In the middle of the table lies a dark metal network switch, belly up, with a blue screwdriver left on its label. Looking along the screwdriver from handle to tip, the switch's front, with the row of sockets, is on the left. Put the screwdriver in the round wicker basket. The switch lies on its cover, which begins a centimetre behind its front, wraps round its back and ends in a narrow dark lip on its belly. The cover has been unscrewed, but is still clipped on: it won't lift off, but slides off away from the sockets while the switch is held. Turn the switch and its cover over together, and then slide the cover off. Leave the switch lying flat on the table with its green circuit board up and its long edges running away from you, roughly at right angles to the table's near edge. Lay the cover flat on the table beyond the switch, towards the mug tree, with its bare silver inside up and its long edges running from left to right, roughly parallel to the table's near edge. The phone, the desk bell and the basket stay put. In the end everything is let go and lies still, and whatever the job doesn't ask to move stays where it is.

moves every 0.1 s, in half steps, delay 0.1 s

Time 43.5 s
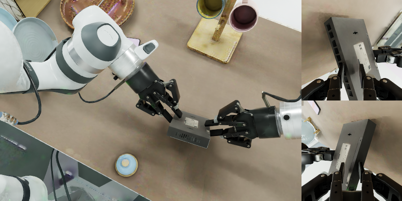C566 R542659304415553506538569438030e575558202 L521660311563552443572433518030e415557274

R472480523445496532500 L561476499445508515500
R472482523444496534500 L559478499445508515500
R472486525444496534500 L558482501445508515500
R472490525444496534500 L556486502445506517500
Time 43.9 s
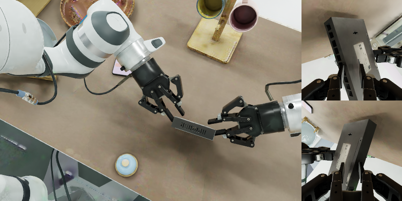C566 R543657304409542495529553420030e579562211 L522658310557540428579450534030e423561283

R469502526447496532500 L556500502447506516500
R469514526447494532500 L556510502448504514500
R467522526459494525500 L554520501460504509500
R469524526471496521500 L555524504472502504500
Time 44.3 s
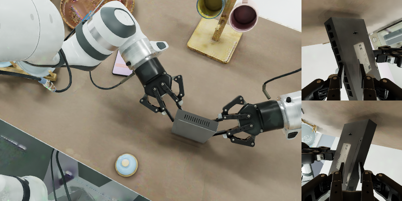C566 R543659304406531488524538411030e583566218 L522659310552530420584465542030e428565290

R469518526483496516500 L556518502482500499500
R470510524490496514500 L556510502487500494500
R470504523492496512500 L556502500492498493500
R468506522493498510500 L556504500493498494500
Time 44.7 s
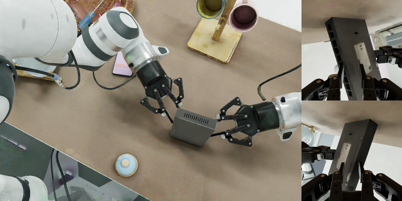C566 R543663304405526485524532408030e586571223 L522663311550526417586471543030e432568295

R480506517493498508500 L544504505493498494500
R490506512493498508500 L533504508493498494500
R505506506493498508500 L521504514493498494500
R519506499493498508500 L506502521493498494500
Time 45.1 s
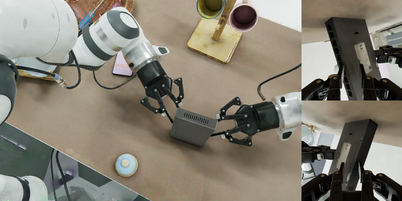C566 R543663304405525484524532408030e586571224 L522663311550525417586472543030e432569295

R536506492493498508500 L487502530496498493500
R555506483493498508500 L470504537496498493500
R554488480502500507500 L469502535489486495500
R548472479510500507500 L469504526485476495500
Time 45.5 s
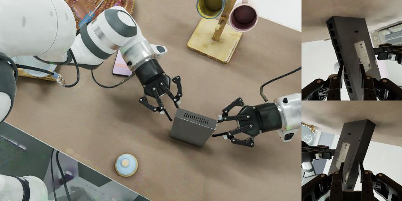C566 R546663304404524485522532408030e587571224 L521662313551524417585472545030e431569296

R534456477519500506500 L475504515478466498500
R523444473522502504500 L479498506476460497500
R517438470524504505500 L480492503475456499500
R514436467524506505500 L482490503475456501500
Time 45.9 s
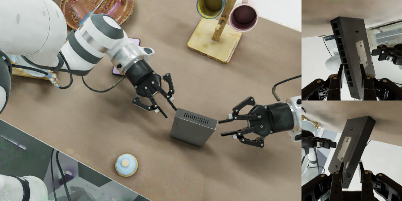C566 R550658303404524488521540411030e587569220 L518662315562515423578477559030e429568296

R514436467525508505500 L482492505477454501500
R516438467525508505500 L481494507478454504500
R515444469524508505500 L481496507480456504500
R515450471521508506500 L481498509482460505500
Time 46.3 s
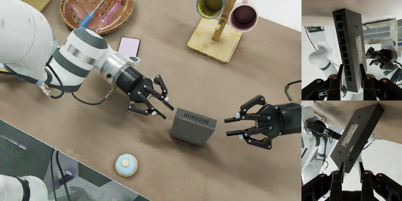C566 R551648301403525494519550416030e585563212 L516661314576505436564486575030e425565293

R514460475517506505500 L483498509486464504500
R510474480513504506500 L486500511491474503500
R510480482511504505500 L488500511493478504500
R511482484508504507500 L492502514494480505500
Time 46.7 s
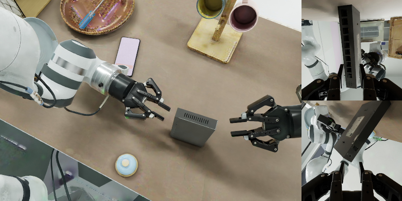C566 R552642299403526499517558420030e582560206 L514660313585501447553495585030e421562289

R513482485508504507500 L493502517494480505500
R512480487509504505500 L491504516495480503500
R513480485511504505500 L491504516495480503500
R512480487509504505500 L491504516495480503500
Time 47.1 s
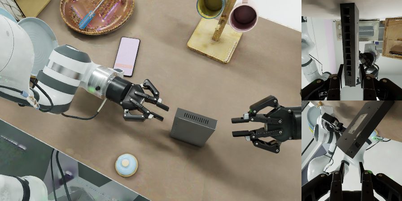C566 R552640298403525501515560422030e581559204 L513659313588500452548498588030e419561287

R512486487507502506500 L493504517497484503500
R512492489505502506500 L494504515499488504500
R509496490503502505500 L495504515501492504500
R509498490 L497506518503492503500
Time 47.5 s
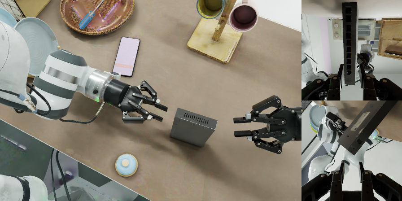C566 R552638298403525502515563423030e581558202 L513659313590499457543501590030e418560285

R509498492 L499506518503494503500
R511498493 L498506514503494503500
R511498493 L500504506
R506498493
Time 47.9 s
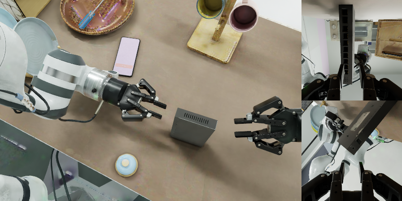C566 R553638297403524503513563424030e581558201 L512660315591501459541501591030e418560285

R501498496
hold
hold
hold
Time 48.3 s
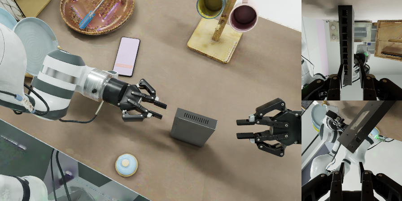C566 R554638296403523503512564424030e581558201 L512660315591501460540500591030e417559284

hold
L505500491501496498526
L510500480501492498526
L515502469501490498525
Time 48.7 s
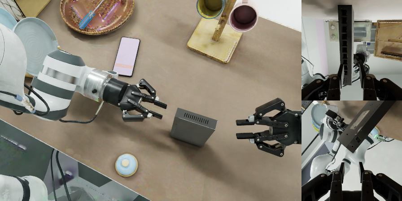C566 R553638296403523503513564424030e581558201 L513659315592500461539501592043e417559283

L518500461502490499513
L513500469502492499500
L516498474
L518498480
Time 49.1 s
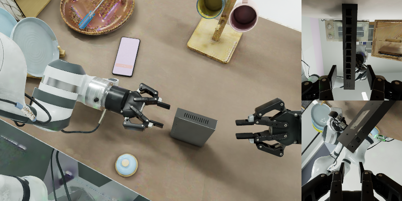C566 R553638296403523503513564424030e581558201 L515660311594500466534502594056e417558281

L522500483
L517500486
L519502487
L520500487
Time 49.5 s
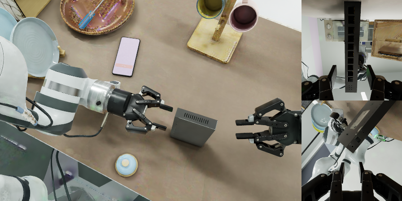C566 R553638296403523503513564424030e581558201 L517659310594500466534502594056e417558280

L522500488
L525500486
L522500490
L517500492
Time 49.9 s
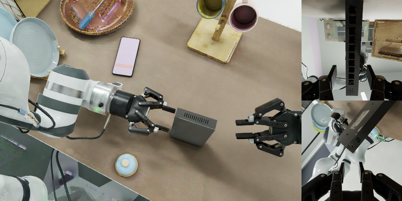C566 R553638296403523503513564424030e581558201 L519659308594500467533502594056e417558280

L513500498
L511500499
L511500499
L511500499
L511500499
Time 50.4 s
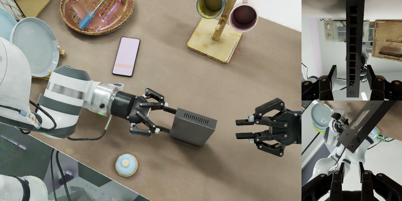C566 R553638296403523503513564424030e581558201 L520659308594500466534501594056e417558279

L508502500
L503502503
L501504504
L499504504
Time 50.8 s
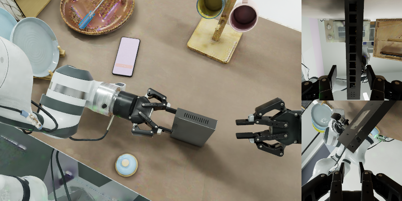C566 R553638296403523503513564424030e581558201 L521659307594500466534500594056e418558279

L499504502
L500504500
L500504500
L500504500
hold
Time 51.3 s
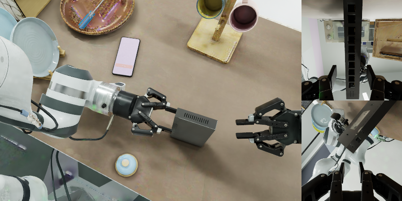C566 R553638297403523503513564424030e581558201 L521659308594500466534500594056e418558279

hold
hold
hold
hold
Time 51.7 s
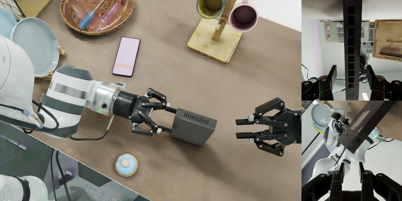C566 R554638297403523503513564424030e581558201 L521660308594500466534500594056e418558280

hold
R494492500508502500530 L499498498500500500460
R489486501516504501530 L499498498500500500460
R484478499525506501529 L499484498500500500460
R480474496531508501515 L499468498500500500461
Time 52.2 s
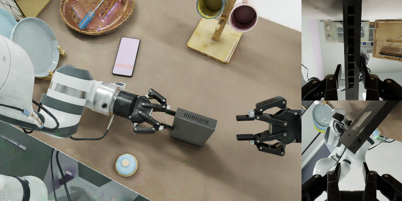C566 R553637298403522504512566426052e581558201 L521660308594500466534500594033e418558280

R476472491534510499500 L493446502486500506474
R475474486534512499500 L489424507469500512474
R474474482534512499500 L485404510458502517474
R474474482534512499500 L480394511451502519490
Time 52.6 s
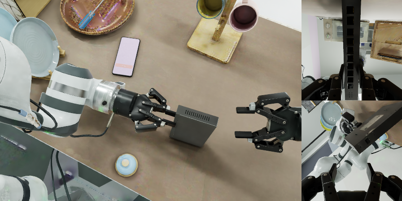C566 R551634299403521510509575435060e579557198 L521657309594501466533509594026e416558278

R474476482534512499500 L476392512448504520490
R474476482534512499500 L473394513448502522490
R474476482534512499500 L473398513448502522490
R474476482535512500500 L473402513446502521490
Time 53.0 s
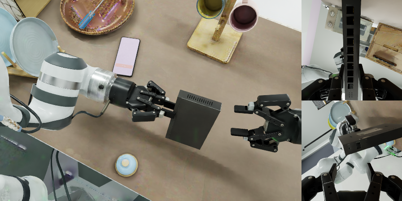C566 R548630299403518517506584446060e576555193 L519646311594501465533535588026e409555271

R476478482535512500500 L475406514446502521490
R476478482534512499500 L475410514446502521490
R476478482534512498500 L477414514446502521490
R476478482534512498500 L477418514445502523490
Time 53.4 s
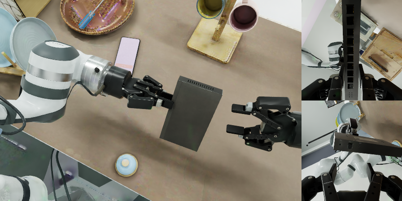C566 R545626299404514524503591459060e573554188 L517636313593501463529560575026e403555265

R476476482534512498500 L480422513445502523490
R476476482534512499500 L480424513446502521490
R476478482534514499500 L480428511446502521490
R477478485535514500500 L481432509446502521490
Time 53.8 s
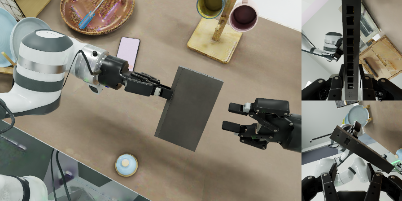C566 R542622299405509530501596473060e570554184 L516628315593502462521580556026e400554261

R478480483536514498500 L481436507444504521490
R478478483534512498500 L482440505444504521490
R478478483534512498500 L482444503444504519490
R477478485534512498500 L482448503444504519490
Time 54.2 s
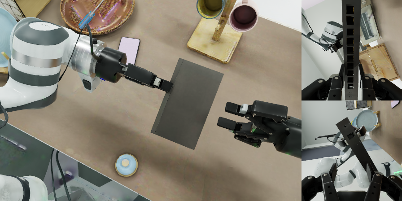C566 R540619299407504535499599487060e568553180 L515623316592503461512593534026e398554260

R472484490526510497500 L483454501442504518490
R466492494517508499500 L484458499442504520490
R463498499511506497500 L485462500458504515490
R465500500509504498500 L486466498472504509490
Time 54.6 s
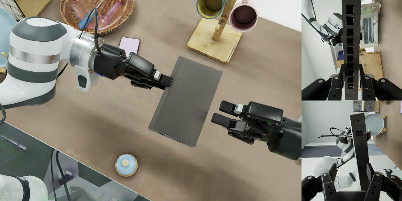C566 R536616300408500538498600497060e566553178 L514621317592502460502600509026e398554259

R469502499507504498500 L488466499485502502490
R480502496507504498500 L488468499489502501490
R481500494507504498500 L488468497492504500490
R476500495505502497500 L492468493492504500490
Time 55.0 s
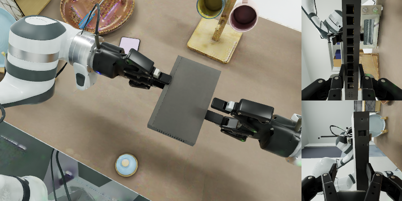C566 R532616301408499539499600498060e565553178 L514621318592502460499600503026e398554259

R474502496505502497500 L492470491494504498490
R471502498505502497500 L496478493
R480500498507502498500 L497490497
R488498497507502498500
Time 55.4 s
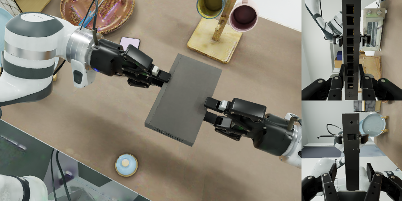C566 R529617302408500539499600498060e565553178 L513617317591500459500600500026e397555258

R495498494507504498500 L499504504
R499498496507504498500 L499506502
R499498496505504497500 L499506502
R500498494505502497500 L500506500
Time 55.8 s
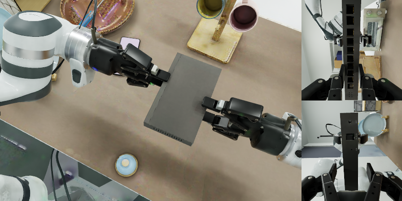C566 R528617302408500539499600498060e565553178 L513616317591500459500600500026e396555258

R498498493 L500506500
R498500493 L500506500
R500502494 L500506500
R500502494 L502504501
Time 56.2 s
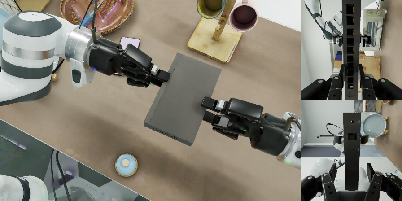C566 R528616302408500540500600500060e564553177 L512616317591500459500600500026e396555258

L501504502
hold
hold
hold
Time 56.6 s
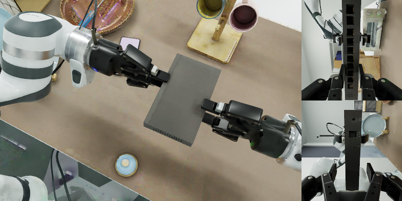C566 R528617301408500540500600500060e564553176 L512617317591500459500600499026e397555258

hold
hold
hold
R501500502499500502460
R501500502499500502460
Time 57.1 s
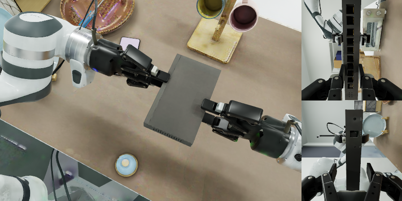C566 R528617301408500540500600500060e564553176 L512617317591500459500600499026e397555258

R501500502499500502460
R501500502499500502460
R499498502499500502474
R499498502499500502474
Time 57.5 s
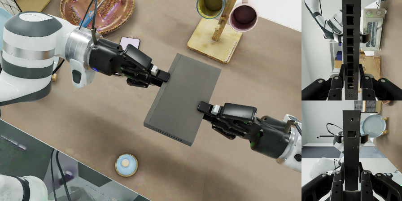C566 R528617301408500540500600500027e564553176 L512617317591500459500600500026e397555258

R499498502499500502474
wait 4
R507496498 L495500503
R516496494 L490500505
R526496489 L481500509
R536496484 L474500511
R555494475 L459500517
R575494466 L445502523
R589494460 L433502528
R584496454 L434500520
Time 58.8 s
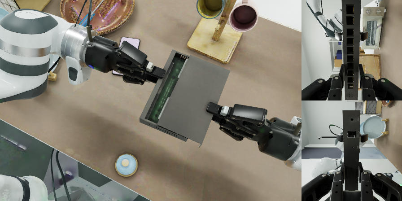C566 R534616300409498542498600500027e565553176 L509617320592500460500600500026e396555258

R560504468505492483490 L450530500505502512490
R539510482509488469490 L465560485508502523490
R519508493511488470490 L478560477508502523490
R515506505513488462490 L483574474510500528490
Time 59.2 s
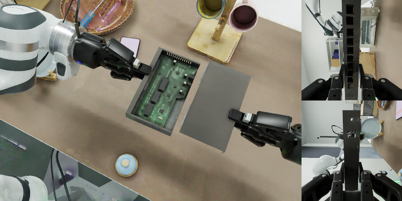C566 R543617297409502541503600502027e566553176 L502621323591506460495600502026e396555258

R519514514517488457490 L481584472513500533490
R517516513514490460490 L483570474512500529490
R520518518514490458490 L479574473514498531490
R523522521516488455490 L477580472515498536490
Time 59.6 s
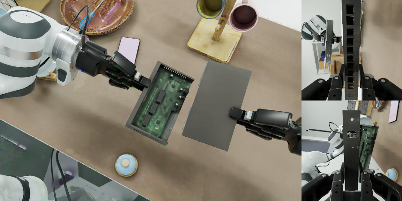C566 R545618299408514537518598509027e566553176 L502632321589520460482598508026e396555257

R522520517514490460490 L478568475512498531490
R527520523515490456490 L481574472511496533490
R530522526518488453490 L484580470513496535490
R527520521514490460490 L485562475509496528490
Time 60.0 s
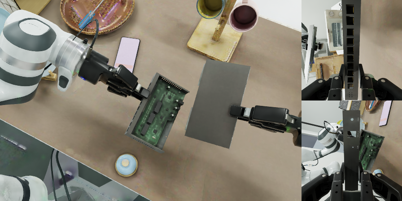C566 R546620301410527535534593516027e565553176 L501644319586534462469594515026e397555256

R528520525515490456490 L494560471507496525490
R532522526518488453490 L503560470508496523490
R535524531520488446490 L516562467506496523490
R536524534521486444490 L529558465505498518490
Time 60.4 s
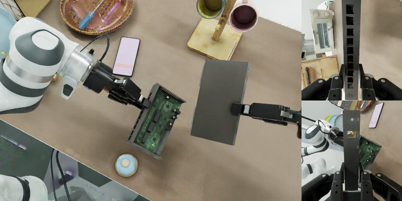C566 R548623304416543534552582525027e565553176 L502654316581547465458588520026e398555255

R538522534521486442490 L541550466502496513490
R538522534523486442490 L546546470500496508490
R540520535523486442490 L548542472498496506490
R540518535523486442490 L549540475
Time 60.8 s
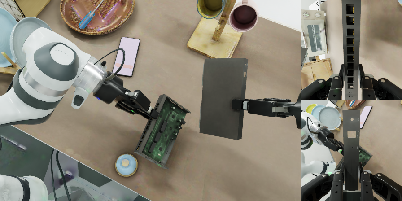C566 R551626308426558534567566534027e563553177 L507660311579550465454586520026e401555256

R540516535523486442490 L549540481
R540514535524486440490 L549540483
R540514535524484440490 L539542489
R540512535524484440490 L529544494
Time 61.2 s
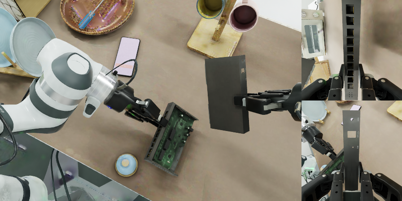C566 R555630312440571536579544543027e562553177 L513665308579550465453586519026e405555260

R537510536524484440490 L517546499
R537510536524486440490 L510546501
R535512535524486440490 L508534502
R533514535524484440490 L506522502
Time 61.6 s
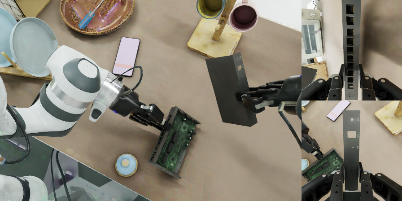C566 R558633317457581540584519551027e561554177 L515670307579550465453586519026e409555264

R533520535524484440490 L506510502
R533522535524484440490 L504504499
R531526536524484440490 L504502499
R530526538524484440490 L503502497
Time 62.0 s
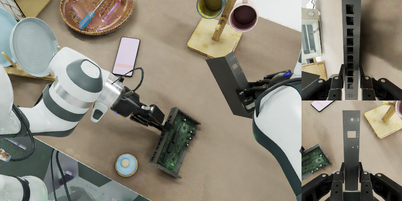C566 R560637322476585546582492557027e559554178 L516672307579551465453586519026e410555266

R528528540523484442490
R525528541525486443490
R520530544525488445490 L496502499
R514532544525488445490 L496502499
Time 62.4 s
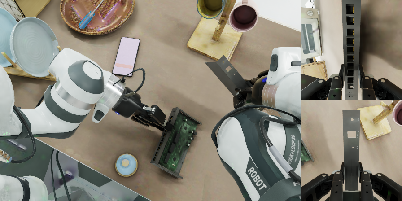C566 R562643326496584554572465560027e558554182 L516672307579551466453586520026e410555266

R508532544523488450490 L496502499
R502524536520490462490 L496502499
R498516535519490470490 L496502499
R497514530518490474490 L496502499
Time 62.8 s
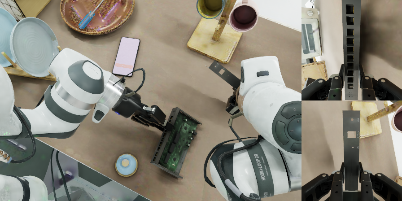C566 R563650331513579560558445560027e558555188 L516672307579551466453586520026e410555265

R494512536519490470490 L496502499
R495514532516490474490 L496502499
R495524538517490463490 L496502499
R493538544520490454490 L496502499
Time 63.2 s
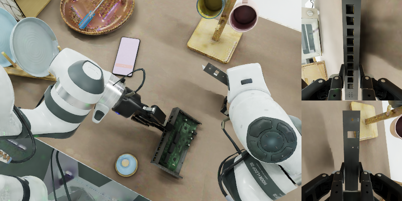C566 R562654334517573566550436558027e553557194 L516672307579551466453586520026e410555265

R492552550523488444490 L496502499
R495564546520490446490 L496502499
R500568544517492451490 L496502499
R503552538514494460490 L496502499
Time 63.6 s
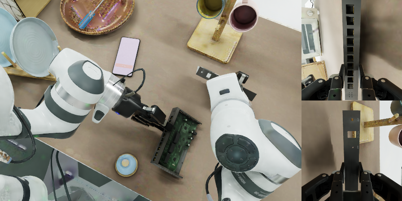C566 R560663337528563572533423555027e528569200 L516672307579551466453586520026e410555265

R504540537512494472490 L496502499
R501528532509494484490 L496502499
R498522529507494490490e457560527 L496502499
R495512524504494495490
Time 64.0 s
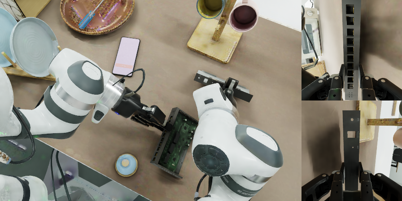C566 R561669339534558574526419552027e513582204 L516672307579551467453586520026e410555265

R494510521503494497490
R490510518501492496490
R490510518501490496490
R490512518501490496490
